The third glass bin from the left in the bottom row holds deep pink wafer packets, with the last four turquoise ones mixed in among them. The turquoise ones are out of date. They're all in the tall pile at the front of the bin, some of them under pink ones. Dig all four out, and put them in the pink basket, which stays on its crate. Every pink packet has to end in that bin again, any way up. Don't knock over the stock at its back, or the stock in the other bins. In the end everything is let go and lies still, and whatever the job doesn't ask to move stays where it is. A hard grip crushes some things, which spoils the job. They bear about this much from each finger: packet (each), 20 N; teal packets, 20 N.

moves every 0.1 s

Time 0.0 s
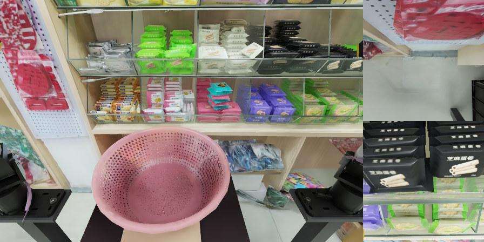C534 R641532378501555583600502498094 L358528380500589547600500499094

R490502496499499500480
R481504492499499500480
R460509482498497500489
R443513476497496500500
R432516475497495500500
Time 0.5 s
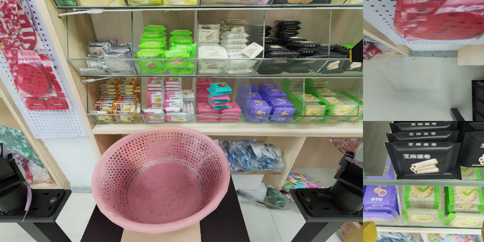C534 R628534373498556583600499503075 L358528380500589547600500499094

R430520477497496501500
R435524485499498503500
R442526491500500504500
R449523497502503503500
R454519503505506502500
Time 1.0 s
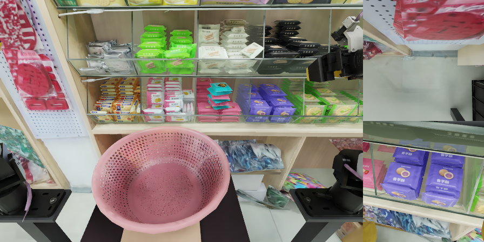C534 R595544366483556581598500521075 L358528380500589547600500499094

R455517505509509502500
R457514507513512503500
R456512509518515505500
R456508511523518507500
R454505513528520510500
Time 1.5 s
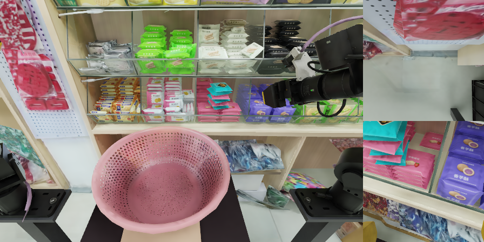C534 R567558363476549584595495531075 L358528380500589547600500499094

R453502514531521512500
R459496514530520514500
R464487512529518517500
R472478510526515520500
R477476507523512520500
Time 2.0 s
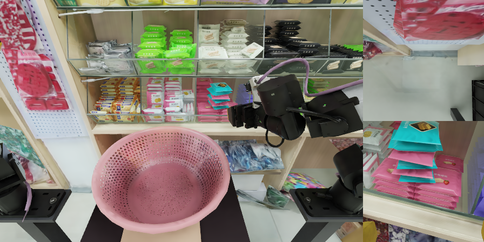C534 R548567366484525595598489519075 L358528380500589547600500499094

R482477504518509517500
R487481503515508513500
R491484501511506510500
R494488500509505507500
R499490500506504505500
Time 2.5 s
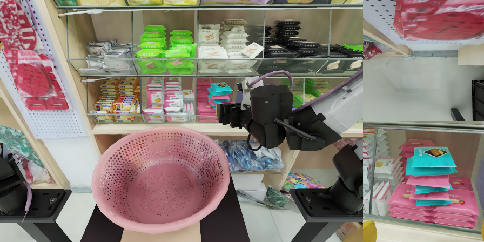C534 R541564368486511599599497514075 L358528380500589547600500499094

R502492500504504504500
R504494500503503503500
R504496499502502501500
R503498499
R504500499
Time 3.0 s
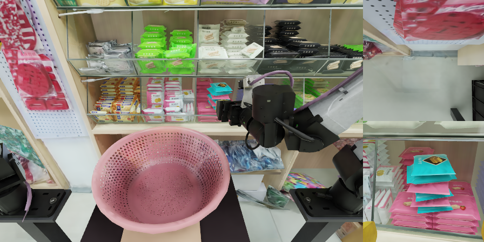C534 R541562368488508599599500512075 L358528380500589547600500499094

R503500499
R502501499
hold
hold
hold
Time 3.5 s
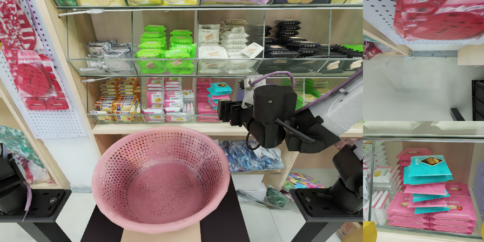C534 R542562368489507599599500511075 L358528380500589547600500499094

hold
R498502515501501500500
R497503530503501500500
R495502542504501501500
R491494533504498504500
R484486533505496507500
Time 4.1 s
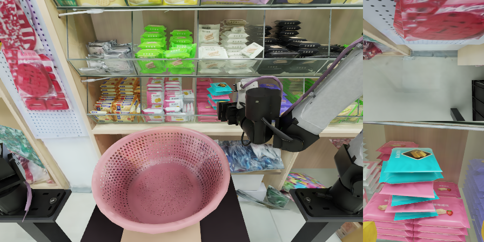C534 R544568378495507600600494505075 L358528380500589547600500499094

R483483534506495508500
R484488537506496506500
R487490533505496504500
R487489522505495504500
R487487519504495504500
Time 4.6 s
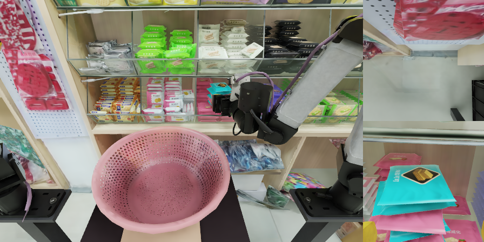C534 R542567390495503600600496505075 L358528380500589547600500499094

R489489517503496504500
R490491518503497504500
R491493516502497503500
R491495514502497503500
R492493513502497503500
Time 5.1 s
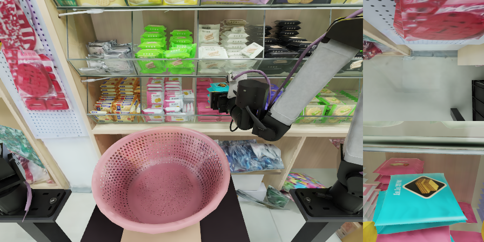C534 R541567394494502600600498506075 L358528380500589547600500499094

R492493514502497503500
R493493514502497502500
R493493511502497502500
R493493508502498502500
R494494506502498502500
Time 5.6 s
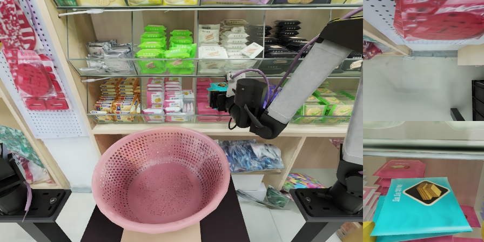C534 R540567397493502600600498507075 L358528380500589547600500499094

R494494506501498502500
R495494505501498502500
R495494505501498502500
R495495504
R497497503
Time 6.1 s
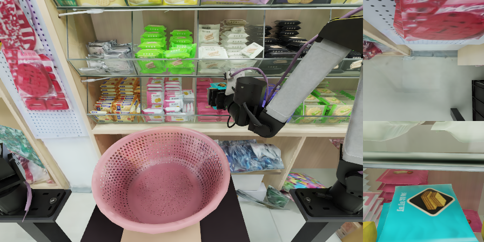C534 R539565398492500600600499508075 L358528380500589547600500499094

R498499501
hold
hold
hold
hold
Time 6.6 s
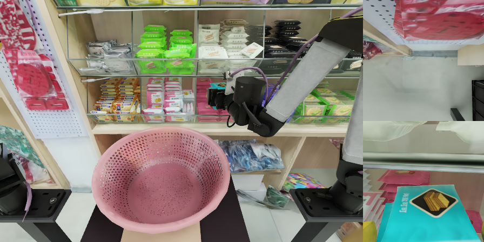C534 R539566398491501600600499509075 L358528380500589547600500499094

hold
hold
R500499500500500501495
R500499500500500501495
R500499500500500501495
R500499500501500501495
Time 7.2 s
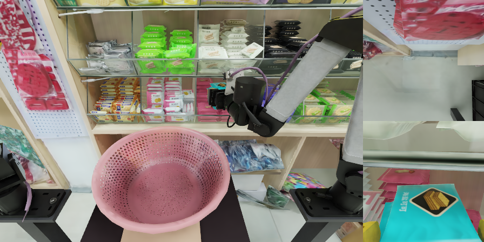C534 R539566398491501600600499509069 L358528380500589547600500499094

R500499500501500501495
R500499500501500501495
R500499500501500501495
R500499500501500501495
R500500500500500500495
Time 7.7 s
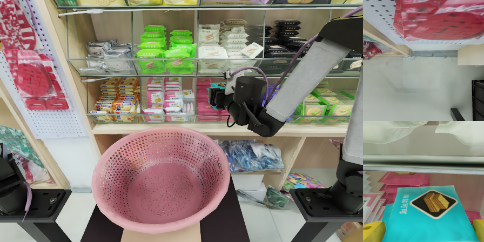C534 R539565398491500600600500509061 L358528380500589547600500499094

R500501500500500500495
R500502500500500499495
hold
hold
hold
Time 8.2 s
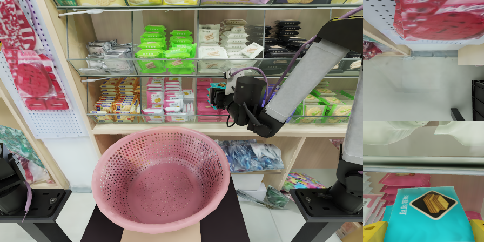C534 R539565398491500600600500509057 L358528380500589547600500499094

hold
R501494496
R501487491
R502488492
R502489493
R503495495
R503499496
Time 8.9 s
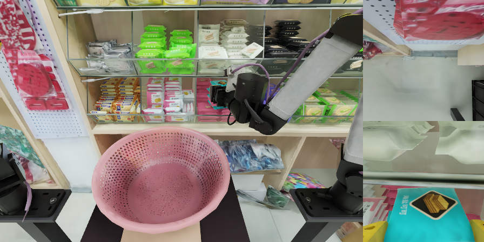C534 R538563397491500600600500509057 L358528380500589547600500499094

R503498496
R503497496
R503497496
R503497497
R502499498
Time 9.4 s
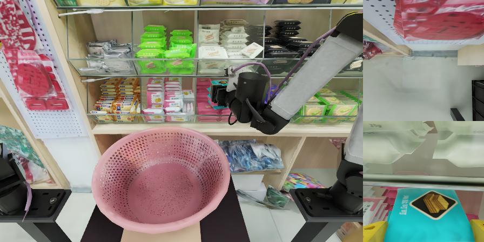C534 R539562396491500600600500509057 L358528380500589547600500499094

hold
hold
hold
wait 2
R501498489
R502496478
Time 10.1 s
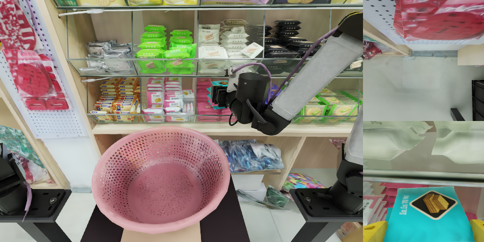C534 R539562394491501600600499509057 L358528380500589547600500499094

R504495457499496501500
R507495443498492501500
R505501432494487499500
R501508429492485498500
R482525444485482492500
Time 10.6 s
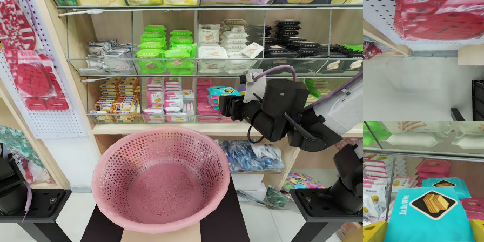C534 R538558367471503596596501529057 L358528380500589547600500499094

R467543461480480486500
R454557479476478480500
R444557485475476480500
R438556485473473481500
R437554485472472483500
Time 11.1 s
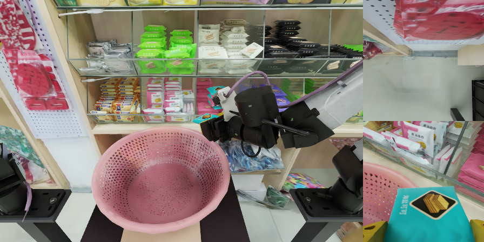C534 R520576358451536579583490556057 L358528380500589547600500499094

R437555486471472483500
R437558485471472483500
R443562486473476484500
R452565489476480484500
R467560494481486487500
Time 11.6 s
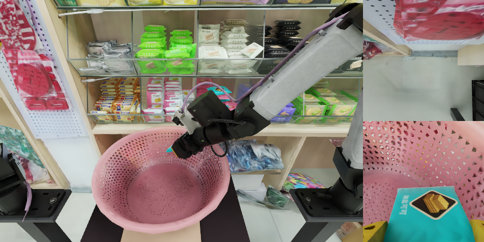C534 R499598355444568548563496578057 L358528380500589547600500499094

R478554499486492489500
R487542501490496493500
R489535502493497495500
R492527503495498498500
R493522504497499500500
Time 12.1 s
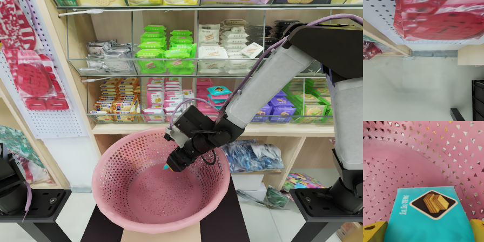C534 R496613354450578538558498581057 L358528380500589547600500499094

R493517504
R492514504
R493510504
R494507504
R495506503
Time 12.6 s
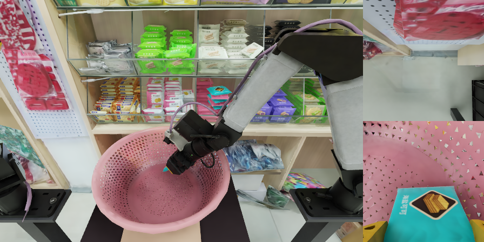C534 R496616355449577538558498581057 L358528380500589547600500499094

R495506503
R496507503
R496507503
R497505503
R496501503
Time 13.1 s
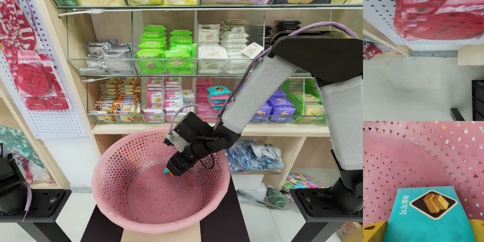C534 R496618355449578537558499581057 L358528380500589547600500499094

R495498502
R496498501
hold
hold
R501501499
R501501499
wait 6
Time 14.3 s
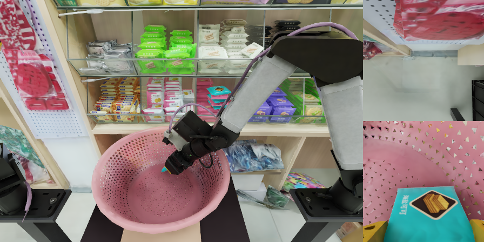C534 R494617355448577537558500581057 L358528380500589547600500499094

R502501500500500499534
R502501500500500499534
R502501500500500499519
hold
hold
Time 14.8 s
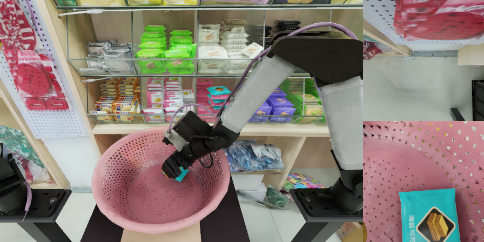C534 R495618355448577537558500581090 L358528380500589547600500499094

hold
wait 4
R501490499503501504500
R503480498505502507500
R508459498511505515500
R508437497517507523500
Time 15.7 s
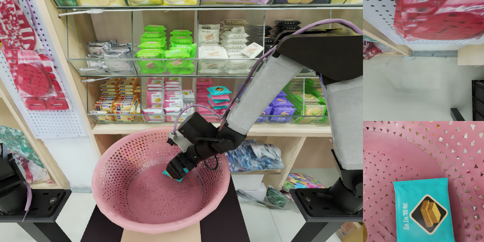C534 R499615354447574541559497581090 L358528380500589547600500499094

R515419503523512529500
R522411512526516533500
R540418524526522531500
R554425531526527528500
R562431535525529525500
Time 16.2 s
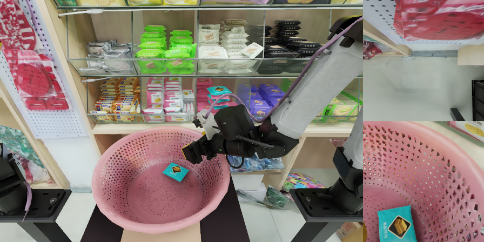C534 R513592357441543569574493567090 L358528380500589547600500499094

R567433536525530523500
R566436536524530522500
R565439533524528521500
R553447533520525518500
R543454533517523516500
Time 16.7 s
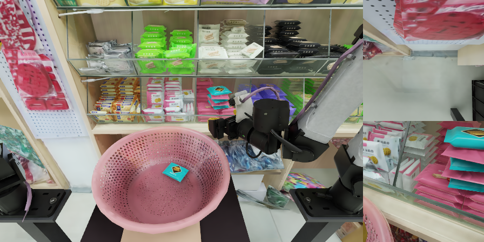C534 R536575372464512592593494537090 L358528380500589547600500499094

R525464531513518513500
R513476528509514509500
R503483524506511506500
R500485520504508505500
R500488515503506504500
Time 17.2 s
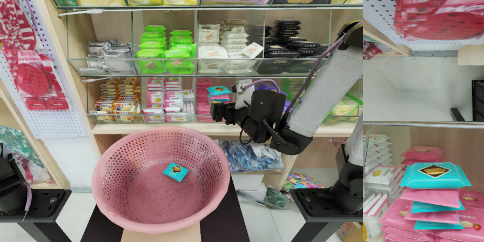C534 R540569382479502598598498521090 L358528380500589547600500499094

R502493512502505503500
R502496507501504502500
R502497504501503502500
R502496502501502502500
R501497502
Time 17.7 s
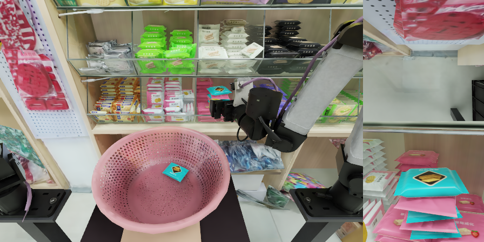C534 R540569384482502598598498518090 L358528380500589547600500499094

R501496501
R501496501
R501497501
R501497501
R500497501
R500497500
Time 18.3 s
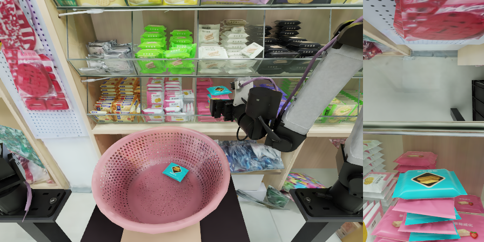C534 R540568385483501599599499517090 L358528380500589547600500499094

R500498500
hold
hold
hold
hold
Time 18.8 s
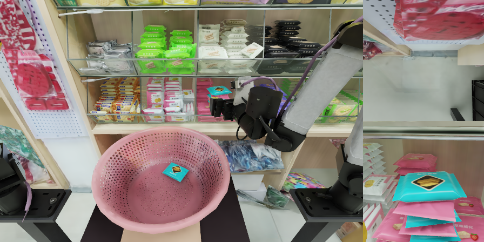C534 R540567385483500599599500517090 L358528380500589547600500499094

hold
R498501513500501500500
R496502523500502500500
R494502529
R492502524500500500500
R491502515
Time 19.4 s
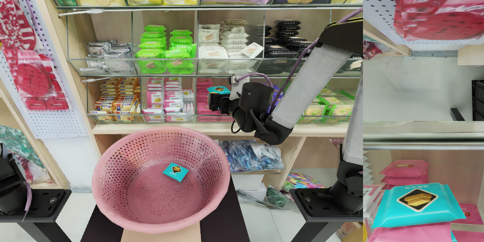C534 R541567394490499599599501510090 L358528380500589547600500499094

R491504511499497498500
R492505510499497498500
R494506511498497498500
R494507510498497498500
R493507509498497498500
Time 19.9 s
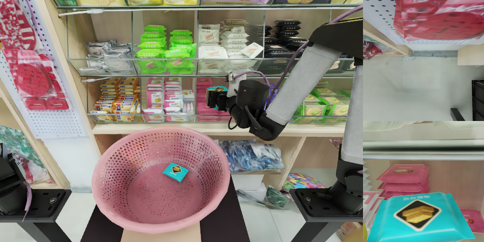C534 R540567398490499599599502510090 L358528380500589547600500499094

R492508508498497498500
R493508508498497497500
R494507506498497498500
R495506504498497498500
R494506501498497498500
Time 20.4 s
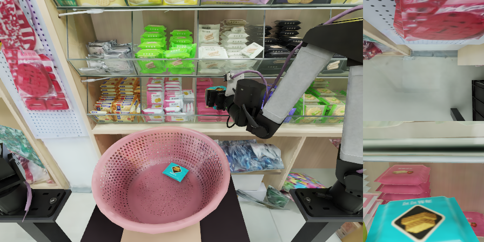C534 R539568401490499599599501510090 L358528380500589547600500499094

R495506500498497498500
R495506500498497498500
R495506500498497498500
R496505500499498498500
R497504500
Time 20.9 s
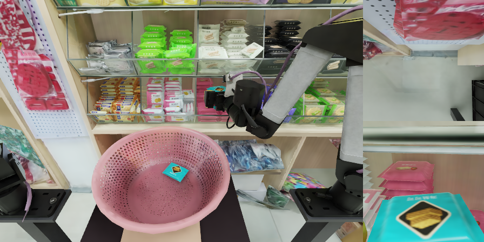C534 R538569401487500599599500513090 L358528380500589547600500499094

R499502500
hold
hold
R500498500
R500498500
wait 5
R500498500500500500495
R500498500500500500495
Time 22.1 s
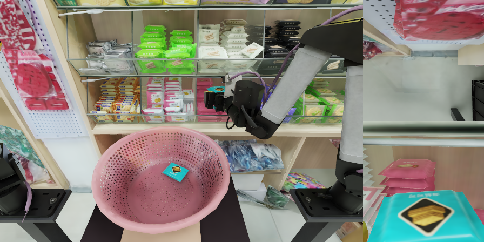C534 R538570401487501599599500513087 L358528380500589547600500499094

R500499500500500500495
R500499500500500500495
R501499500500500500495
R501499500500500500495
R500499500500500500495
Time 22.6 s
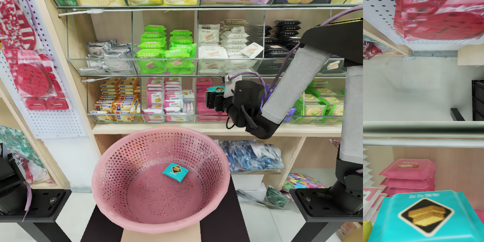C534 R538569401487501599599500513079 L358528380500589547600500499094

R501499500500500500495
hold
hold
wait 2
R501492495
R502485491
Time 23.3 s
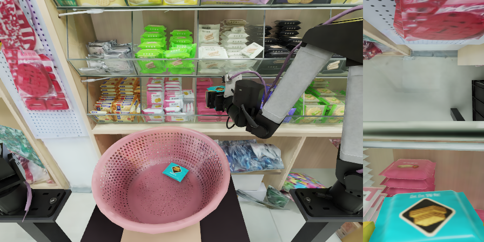C534 R538568401487501599599500513076 L358528380500589547600500499094

R502487491
R502495493
R501508495498501498500
R501512495497501497500
R501511495498501497500
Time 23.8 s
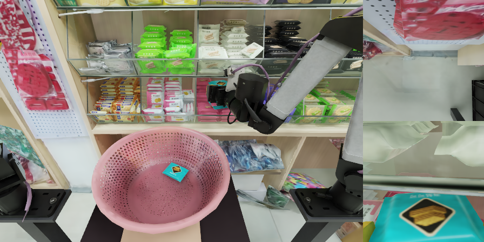C534 R538563400487499599599501513076 L358528380500589547600500499094

R501510496
R501508497
R501506499
R501505499
R500504500
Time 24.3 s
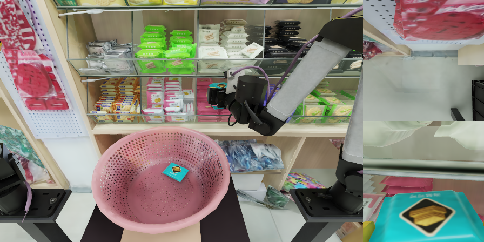C534 R539565399488500599599499512076 L358528380500589547600500499094

R500502500
hold
hold
R499498500
R499498500
hold
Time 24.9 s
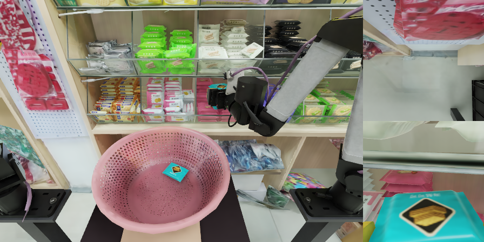C534 R539566399488501599599499512076 L358528380500589547600500499094

hold
hold
hold
R501497489
R503495478
R507495457498495500500
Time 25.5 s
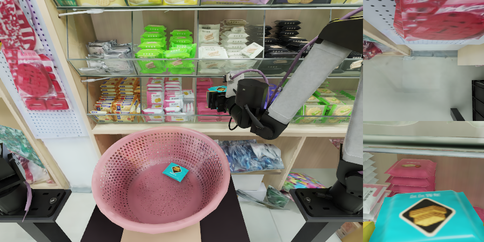C534 R538567394485502599599498515076 L358528380500589547600500499094

R512489443498493502500
R510492431496488501500
R505500427493486499500
R487519441485482493500
R472535457480481486500
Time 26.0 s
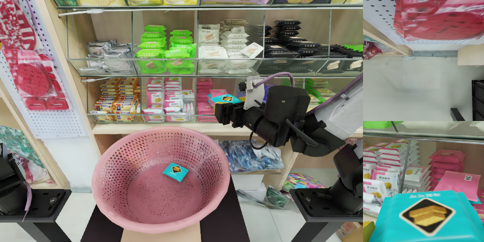C534 R536564366463507593593500537076 L358528380500589547600500499094

R459550474475480480500
R449555481473478477500
R443554481472475478500
R443553480471474479500
R445554479471474479500
